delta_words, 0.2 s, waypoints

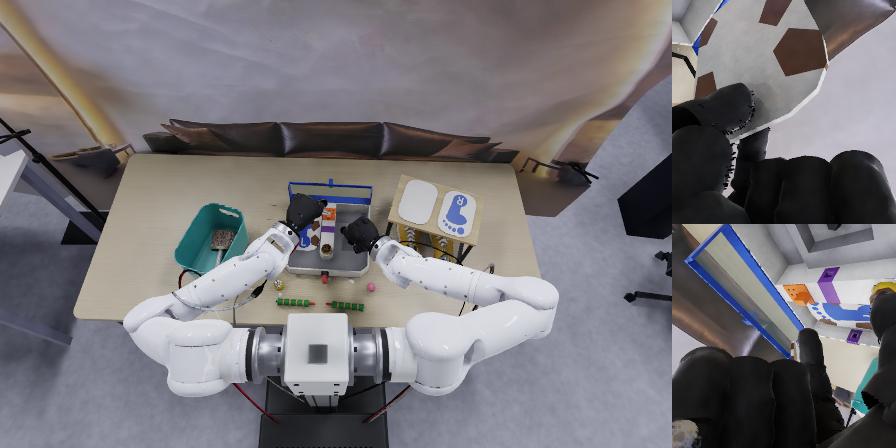R 70 1098 570, -23 95 22, 33 29 -90, 39, tips -49 -119 199, -28 -166 199, -42 -128 96, -29 -131 86, -8 -124 84. L -53 996 609, 36 84 41, 27 -51 81, 2, tips -3 151 190, -5 154 178, -28 134 93, -16 135 89, 2 128 78. Camera 1279, 1 87 49, 100 -1 0

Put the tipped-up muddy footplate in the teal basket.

R left 22 down 14 near 4 tipaway 1 close 1 L left 21 up 10 near 5 tipaway 0 close 2t500500500i500501501
